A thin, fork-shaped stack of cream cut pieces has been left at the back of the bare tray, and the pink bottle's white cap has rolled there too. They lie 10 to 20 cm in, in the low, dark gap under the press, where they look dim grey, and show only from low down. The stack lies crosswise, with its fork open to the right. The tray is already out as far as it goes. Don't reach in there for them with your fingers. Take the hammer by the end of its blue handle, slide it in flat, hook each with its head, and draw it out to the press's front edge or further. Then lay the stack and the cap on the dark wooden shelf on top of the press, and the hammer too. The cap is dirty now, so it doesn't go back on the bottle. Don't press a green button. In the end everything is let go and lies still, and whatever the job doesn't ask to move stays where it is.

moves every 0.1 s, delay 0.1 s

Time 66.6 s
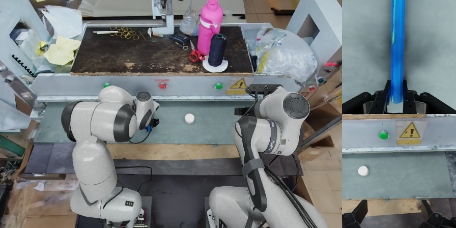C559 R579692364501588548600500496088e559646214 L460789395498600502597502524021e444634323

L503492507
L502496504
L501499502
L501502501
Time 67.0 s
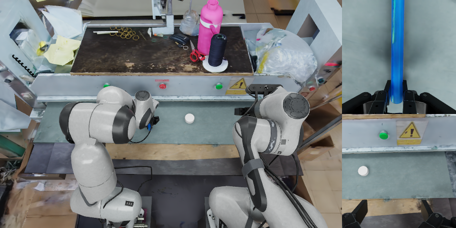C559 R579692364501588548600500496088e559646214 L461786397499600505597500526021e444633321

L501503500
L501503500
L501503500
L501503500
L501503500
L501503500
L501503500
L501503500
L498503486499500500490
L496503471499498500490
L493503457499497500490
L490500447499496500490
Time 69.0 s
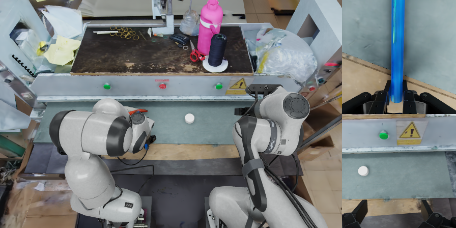C559 R579692364501588548600500496088e559646214 L457790365499600504594499534021e444626310

L516491483
L517492490
L518494495
L517495497
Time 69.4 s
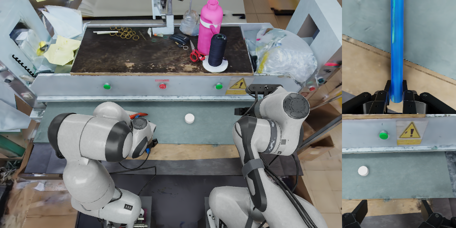C559 R579692364501588548600500496088e559646214 L461789360499600504593499536021e444625306

L516496499
L515496500
L511496502
L510498503502501502490
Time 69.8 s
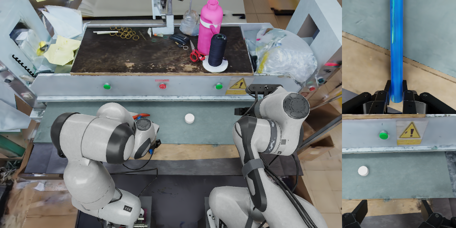C559 R579692364501588548600500496088e559646214 L465789359499600505593499537021e446625306

L509499503
L510501504502501502490
L510502505
L509503505502501501490
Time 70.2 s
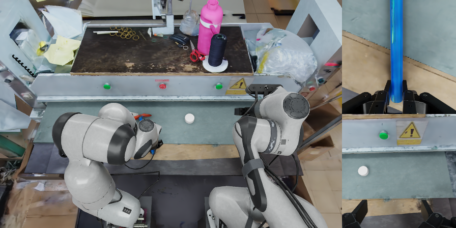C559 R579692364501588548600500496088e559646214 L468789359498600506593499537021e447625306

L507503506
L504503505
L503502505
L502501505
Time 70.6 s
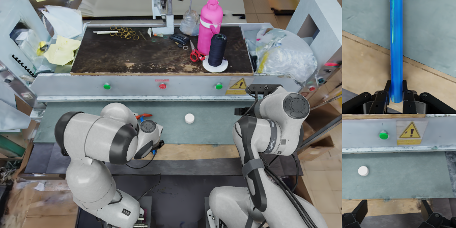C559 R579692364501588548600500496088e559646214 L469789359498600507593499537021e448626306

L502501505
L502501505
L502501505
L501501504
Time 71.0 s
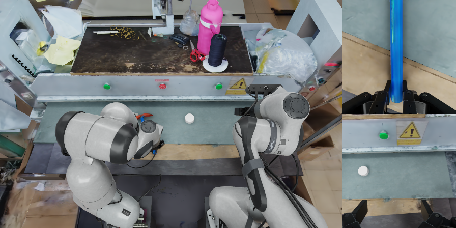C559 R579692364501588548600500496088e559646214 L469789360498600507593499536021e448626307

L500501503
L500500501
hold
hold
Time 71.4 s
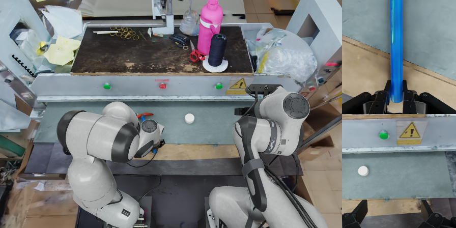C559 R579692364501588548600500496088e559646214 L470789361498600508593499536021e449626308

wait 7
L497496504500499501527
L496493508500499501527
L491491522501499500527
L486490534501500499519
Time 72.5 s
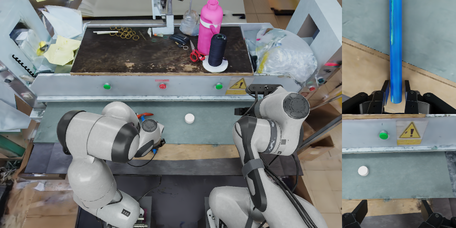C559 R579692364501588548600500496088e559646214 L470789362498600508593499536033e448626308

L481490541501500499511
L479493543501500498500
L480498543
L482502542500500497500
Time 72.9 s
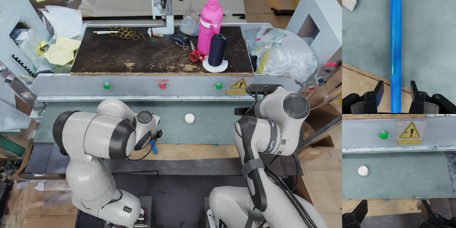C559 R579692364501588548600500496088e559646214 L465785375499599512593497536048e446626309

L488506531
L489509531499500498500
L490510531499500498500
L490509531499500497500
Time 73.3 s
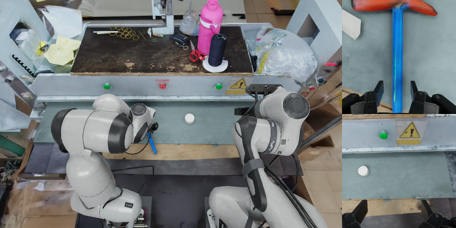C559 R579692364501588548600500496088e559646214 L460784386501599515593494536048e443628313

L491509528499500497500
L492508522
L494511516
L496512512
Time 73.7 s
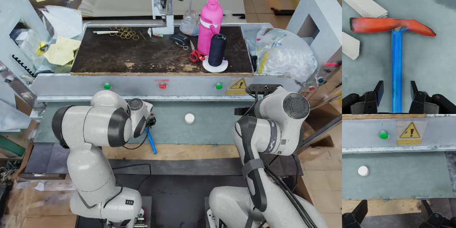C559 R579692364501588548600500496088e559646214 L456785395502599516593492536048e441630318

L497513509
L498513507
L497513506
L497512506
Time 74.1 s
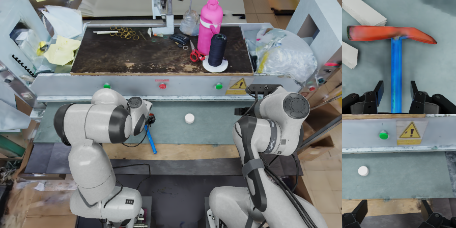C559 R579692364501588548600500496088e559646214 L456786398502599516593492536048e441632321

L497512506
L497511505
L498509503
L498508500
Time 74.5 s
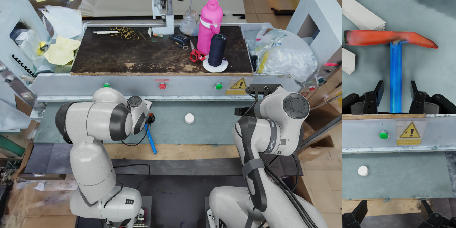C559 R579692364501588548600500496088e559646214 L455788400502599516593492536048e441634323

L498506499
L498505498
L498505498
L499505498
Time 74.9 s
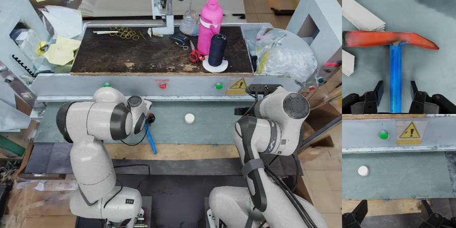C559 R579692364501588548600500496088e559646214 L455789400503599515593492536048e441634324

L500504499
L500502499
hold
hold
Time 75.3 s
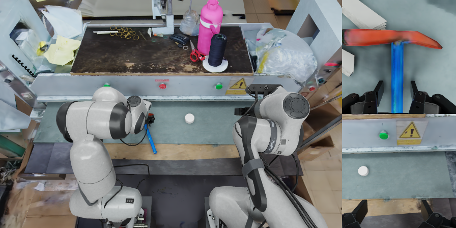C559 R579692364501588548600500496088e559646214 L454790400503599514593492536048e440635325

hold
hold
L500499500501500500460
L500499500501500500460
L500499500501500500460
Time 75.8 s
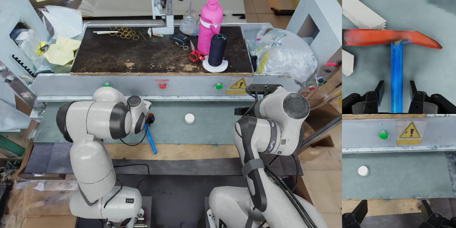C559 R579692364501588548600500496088e559646214 L455790400503599514593492536041e440635325

L500498500501500500464
L499497498500500500473
L499497498500500500479
L499497498500500500479
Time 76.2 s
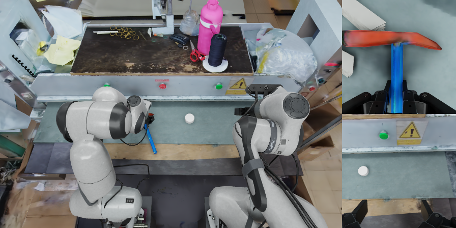C559 R579692364501588548600500496088e559646214 L455790401504599514593491536021e440635325

L499497498500500500479
L499497498
L499497498
L499497498
L499497498
L499497498
L499497498
L499497498
L499497498
L500497499
L500497500
L501497501
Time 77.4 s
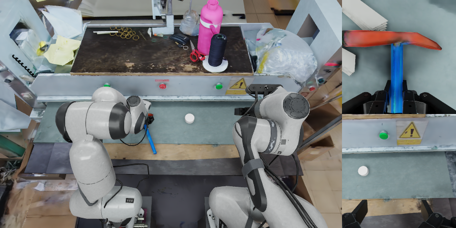C559 R579692364501588548600500496088e559646214 L454790400504599514593492536021e440635324

L501498502
L501498502
L501499502
hold
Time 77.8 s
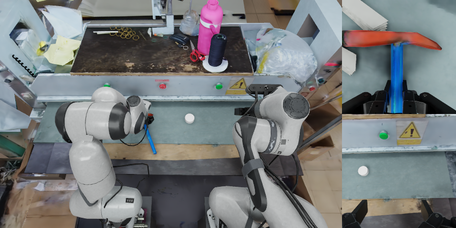C559 R579692364501588548600500496088e559646214 L454789400503599514593492536021e440634324

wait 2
R493510505 L501487499
R487520511499500500500 L501474497
R481528515 L500460497500498500490
R478531519499500500500 L497450497500497500490
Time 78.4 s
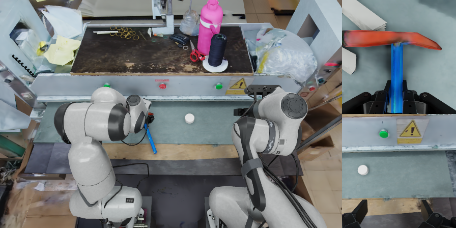C559 R578695364502588547600500497088e559646215 L455786400504599514593491537021e440633321

R478527519 L495453497500497500490
R479525519499500502500 L494452498500496500490
R479524519 L494453499500494500490
R479523518 L495455500500494500490
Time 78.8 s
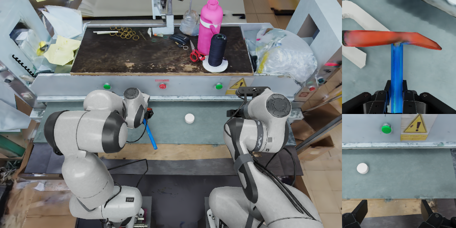C559 R574703368503589545600499497088e560641219 L455772400503599515591491540021e440626310

R478524518500501502500 L495453501500493500490
R478525518 L496452502500492500490
R478524517500501502500 L496453503500491500490
R478525517 L496451505500491500490
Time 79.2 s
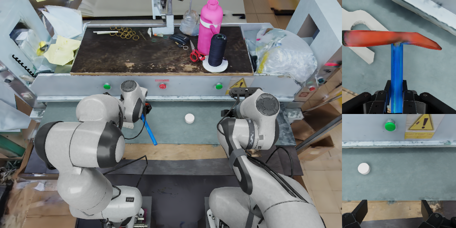C559 R569709372502590543600499497088e561637225 L453759400502599515589491545021e440622299

R478525517499500502500 L497450508500491500490
R478524517 L497452509500491500490
R478524517 L497451511500490500490
R478525518 L497450511500490500490
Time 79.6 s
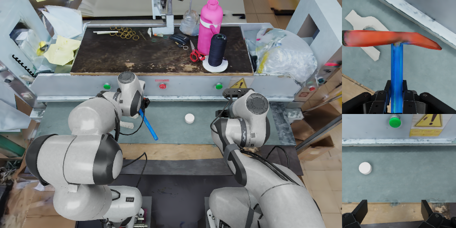C559 R565716375502591542600499498088e561632231 L453745400501599515586491551021e440620289

R478525517500501502500 L497452511500490500490
R478526516 L496451512500491500490
R477526517499501502500 L496450512500490500490
R478525516 L496452513500491499490
